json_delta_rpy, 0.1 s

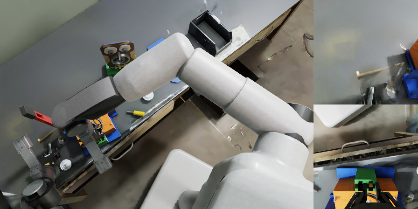R 466 -9 74, -1 1 -100, 51 86 1, 16. L 610 115 17, 54 -33 -77, -53 -85 0, 29. Camera 193 22 965, 16 -28 -95, -87 -49 0

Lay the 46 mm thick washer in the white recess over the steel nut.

{"right": {"grip": 0.32}, "left": {"position": {"x": -0.1, "y": 0.5, "z": -0.5}, "rotation": {"roll": 0.1, "pitch": -0.1, "yaw": 0.1}, "grip": 0.48}}
